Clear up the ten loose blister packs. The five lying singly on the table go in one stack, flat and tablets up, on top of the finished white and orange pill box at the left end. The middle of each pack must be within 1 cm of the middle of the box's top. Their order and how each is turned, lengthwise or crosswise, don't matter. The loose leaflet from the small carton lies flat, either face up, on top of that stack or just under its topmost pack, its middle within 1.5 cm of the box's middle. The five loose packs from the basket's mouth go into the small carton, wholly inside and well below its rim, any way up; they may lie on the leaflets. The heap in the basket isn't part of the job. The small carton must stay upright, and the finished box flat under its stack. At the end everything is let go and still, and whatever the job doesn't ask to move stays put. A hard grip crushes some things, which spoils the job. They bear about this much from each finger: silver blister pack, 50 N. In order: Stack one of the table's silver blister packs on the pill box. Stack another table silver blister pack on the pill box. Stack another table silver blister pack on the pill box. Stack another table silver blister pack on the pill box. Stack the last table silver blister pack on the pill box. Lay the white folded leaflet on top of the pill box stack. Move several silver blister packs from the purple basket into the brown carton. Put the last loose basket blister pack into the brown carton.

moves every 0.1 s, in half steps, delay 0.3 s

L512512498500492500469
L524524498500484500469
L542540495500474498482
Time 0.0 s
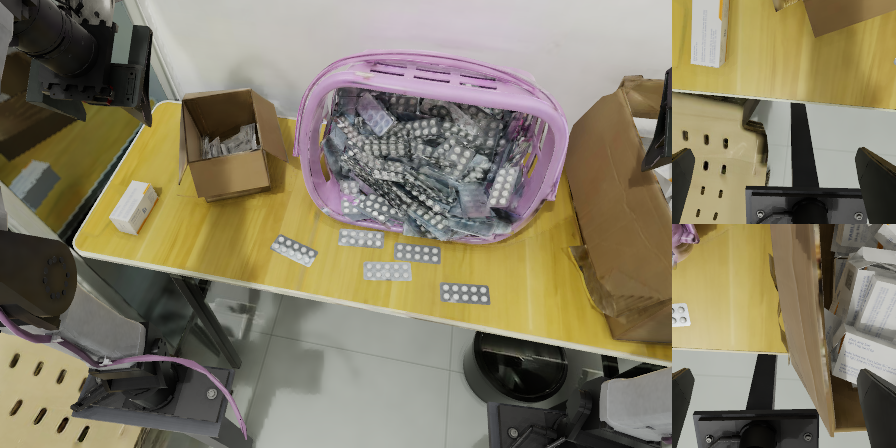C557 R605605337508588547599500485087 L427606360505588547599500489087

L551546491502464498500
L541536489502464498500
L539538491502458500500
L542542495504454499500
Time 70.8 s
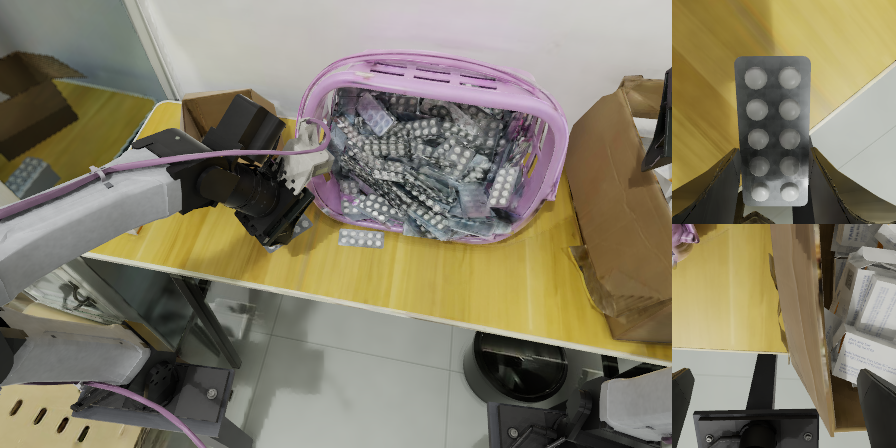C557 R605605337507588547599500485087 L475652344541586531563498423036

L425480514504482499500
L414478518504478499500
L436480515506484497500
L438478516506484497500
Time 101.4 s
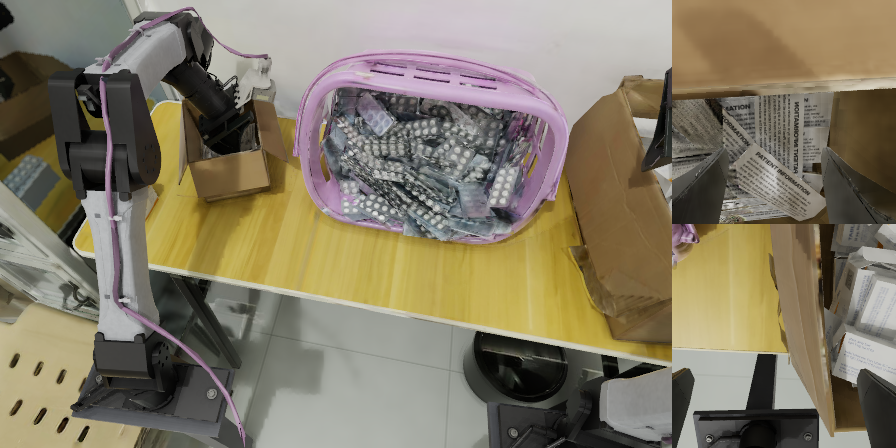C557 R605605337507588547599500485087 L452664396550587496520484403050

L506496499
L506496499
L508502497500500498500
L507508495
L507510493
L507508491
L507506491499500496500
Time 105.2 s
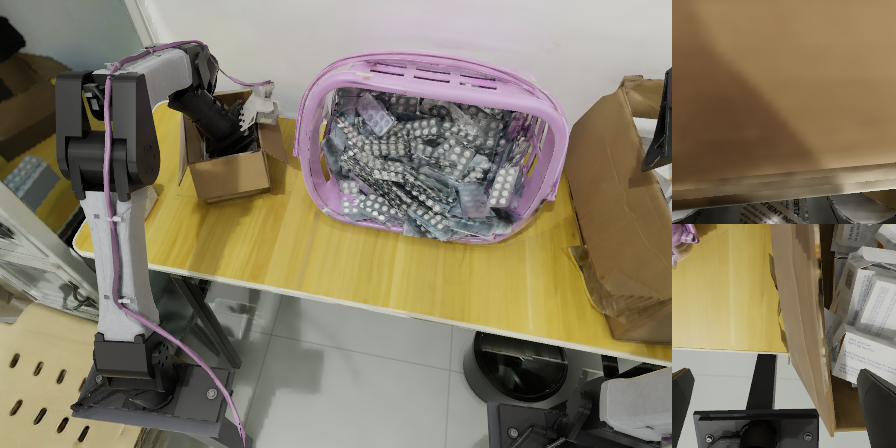C557 R605605337507588547599500485087 L452676394551586497520484403031

L502486500498500500504
L502472502
L503458508
L504450513
L503434518
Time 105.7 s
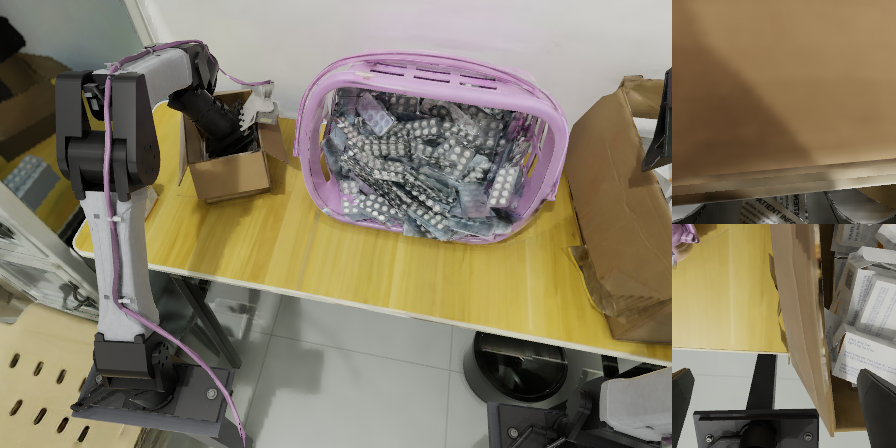C557 R605605337507588547599500485087 L452675394551586495520483404031

L501424520
L500406526509500503500
L499404529509500503500
L498404523519500505500
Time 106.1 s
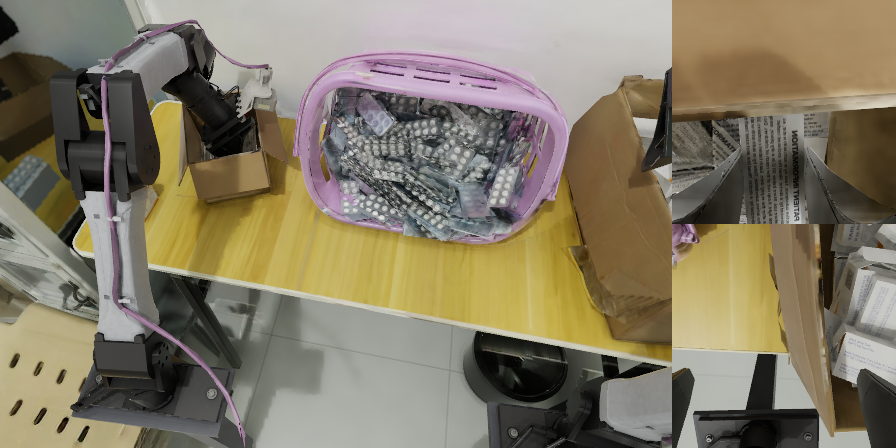C557 R605605337507588547599500485087 L452666394551586495520482404031

L497408519528498510500
L479430483524486510500
L463426460526472508500
L468440453517474505500
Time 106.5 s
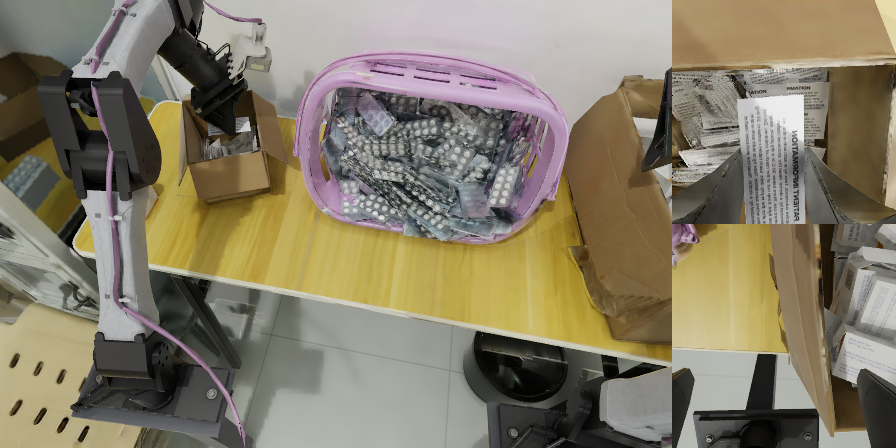C557 R605605337507588547599500485087 L452648398551586502520490403031

L458472444502466502500
L450508441494460499500
L452524445488462498500
L450516445489458498500
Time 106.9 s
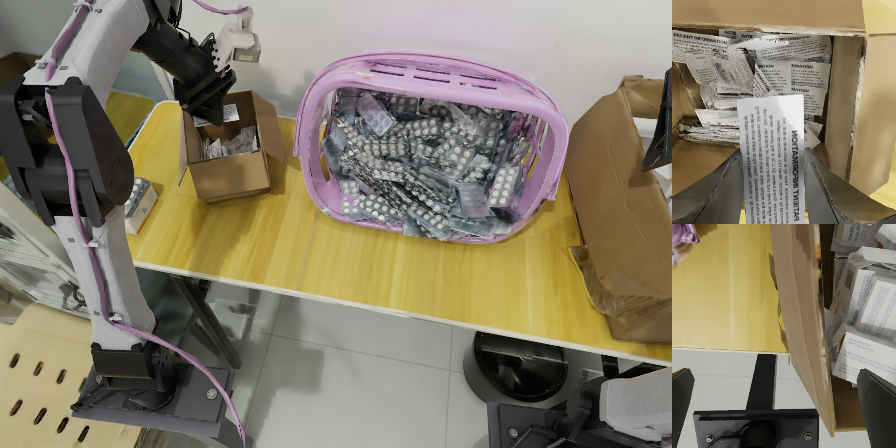C557 R605605337507588547599500485087 L449636393548585520530505405031

L450508443493454497500
L460504456494464499500
L459504458493460497500
L455512461493456497500
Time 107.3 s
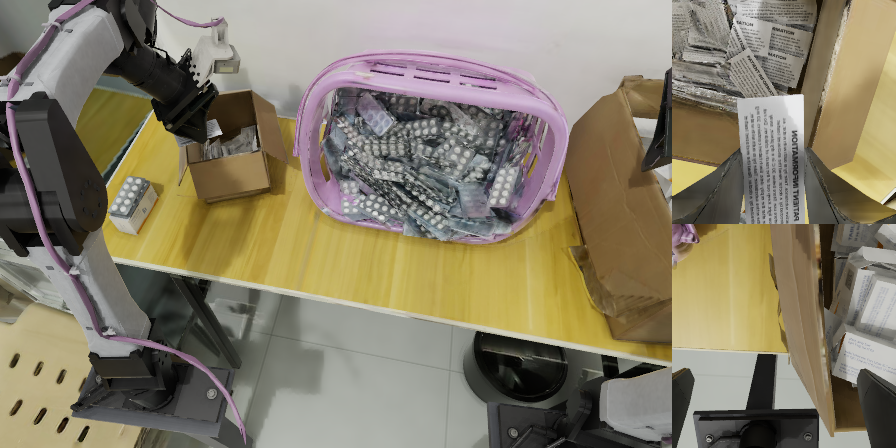C557 R605605337507588547599500485087 L441641383546585525548500412031

L443520453489448496500
L440516457491444495500
L442516465491444493500
L444516469491444493500
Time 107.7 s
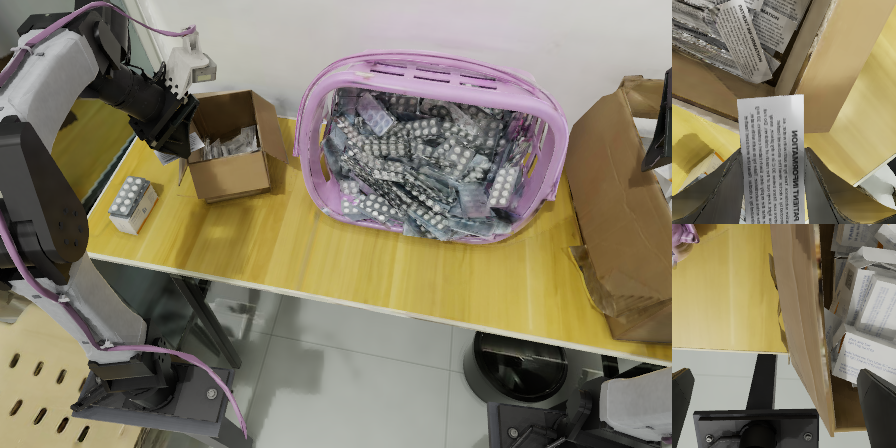C557 R605605337507588547599500485087 L435641377543585531562497422031

L445518477491444493500
L446518483489442494500
L445518489489442494500
L446520495489442494500
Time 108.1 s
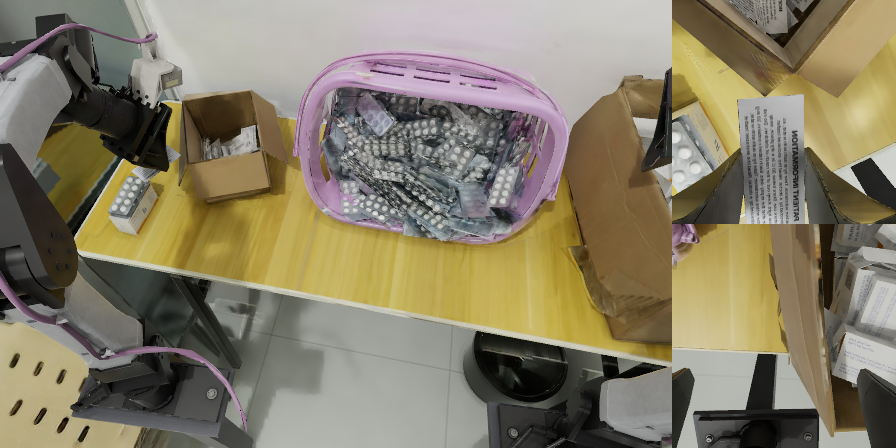C557 R605605337507588547599500485087 L425643372536585539581493442031

L447522499491444493500
L450522502491448495500
L450532506489456496500
L449544509489464496500
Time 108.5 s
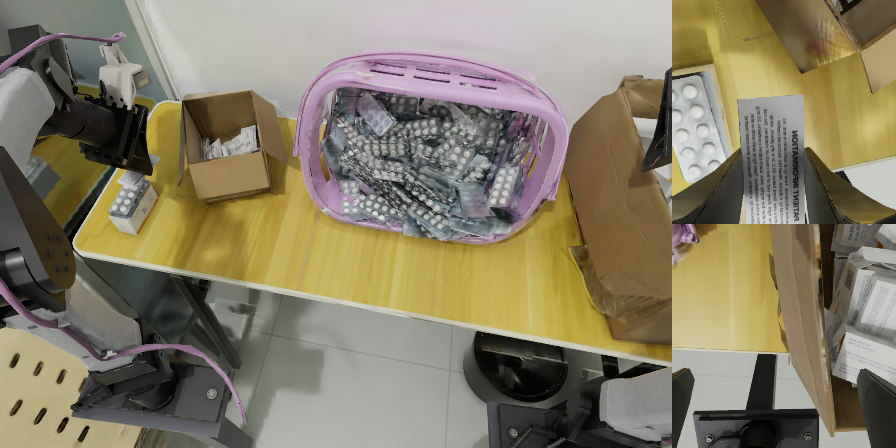C557 R605605337507588547599500485087 L416646371526585546594488469031

L451558510489476496500
L459560507489484498500
L468554503492490499500
L478548502492494499500
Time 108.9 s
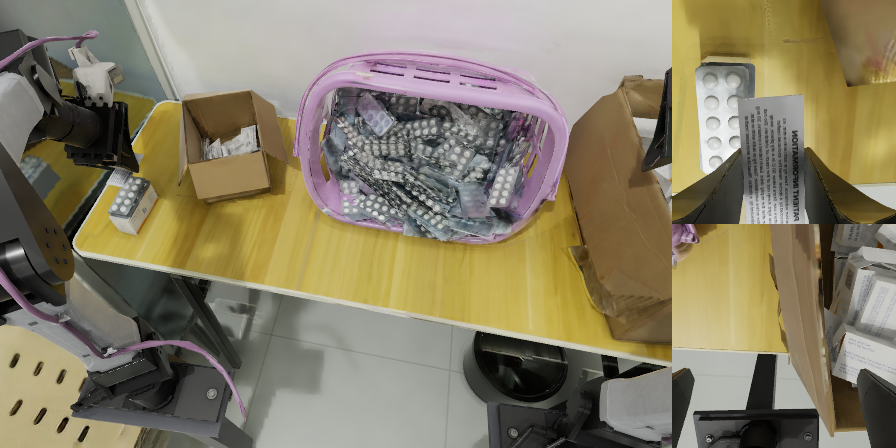C557 R605605337507588547599500485087 L409649374520585550598486486031

L482544499492496499500
L486542498494496499500
L489534496494498501500
L491534495
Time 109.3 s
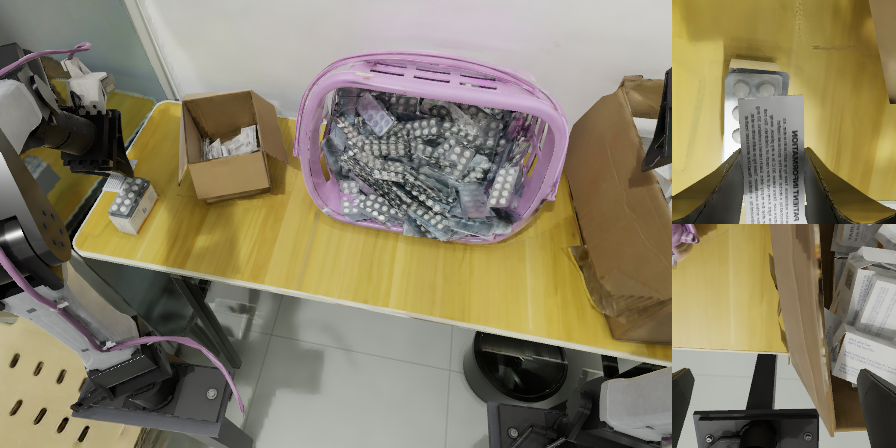C557 R605605337507588547599500485087 L405653375519585549598485489031

L491534497
L491540497
L493540495494500499500
L493532495494500501500
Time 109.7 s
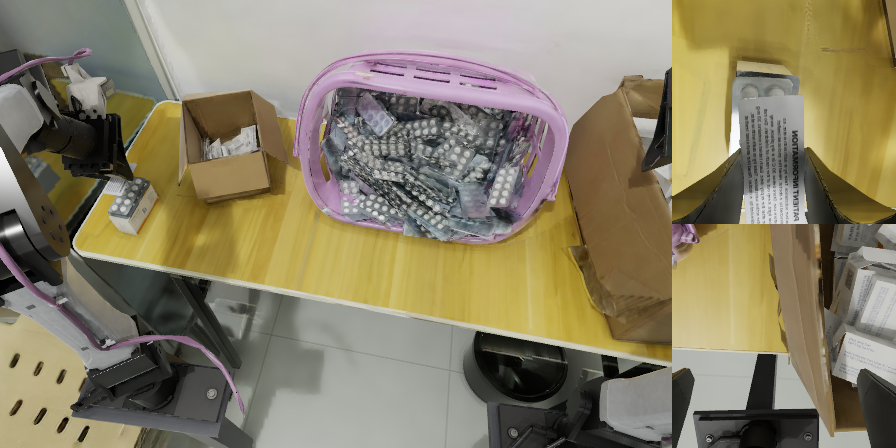C557 R605605337507588547599500485087 L404656375518585549598485490031

L495526495
L495522497
L497522496
L497522494
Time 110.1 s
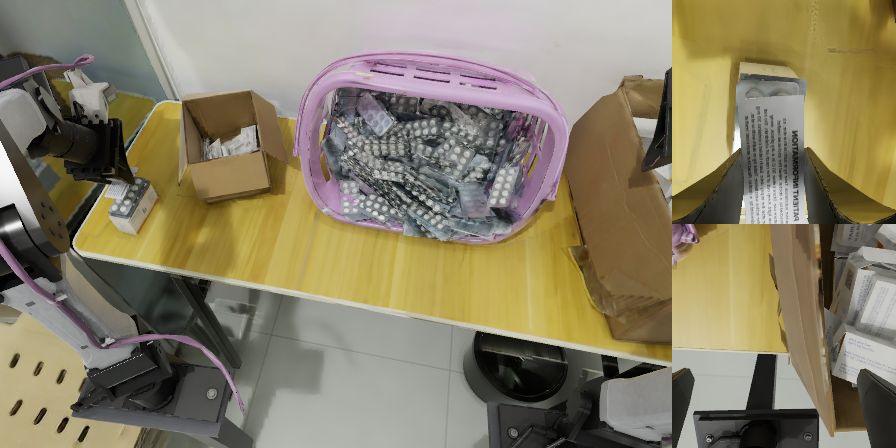C557 R605605337507588547599500485087 L403658375518585549598485490031

L497522494
L495520497
L495520497
L495520497
L495520497
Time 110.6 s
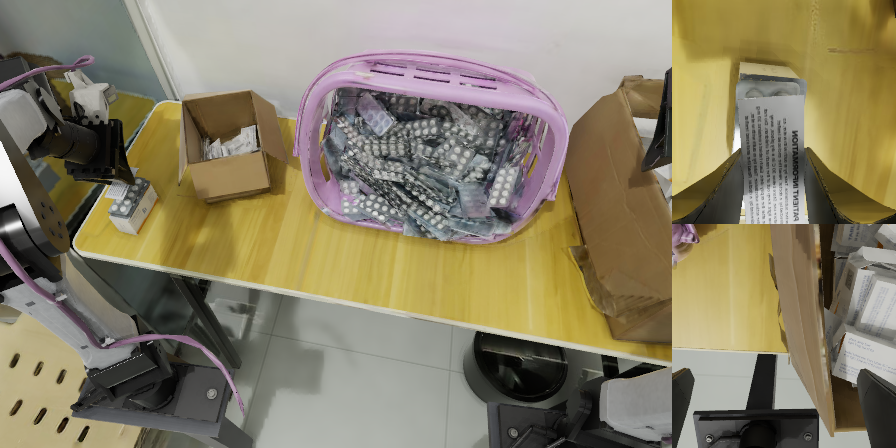C557 R605605337507588547599500485087 L403659375518585549598485490031

L495520497
L495520497
L497518494
L497512496
L496504499
L496502499
L496502501
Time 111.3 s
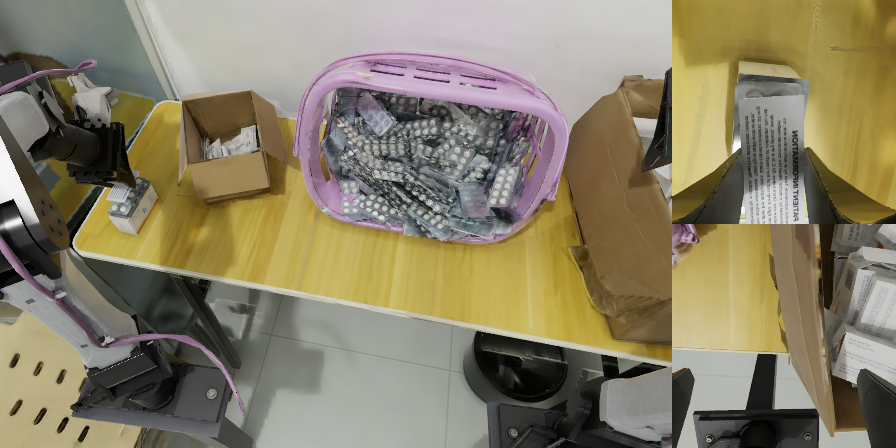C557 R605605337507588547599500485087 L404661375519586547598484490031

L496502501
L496502499
L496502501
L496502501
L496502499
L496502501
L496502501
L496502501
L496502501498498500515
L496502501498498500515
L496500501500498500510
L496498501
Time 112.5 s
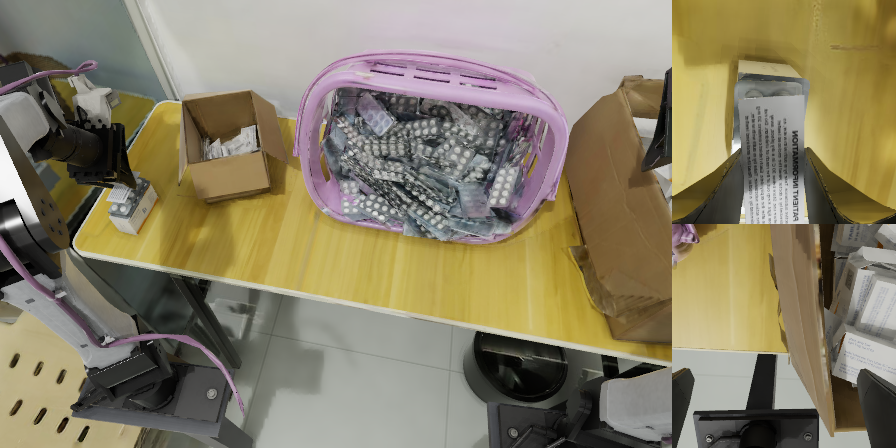C557 R605605337507588547599500485087 L403661375519586547598484490032

L496496501
L498496500
L505462507505500503500
L512426514509500507500
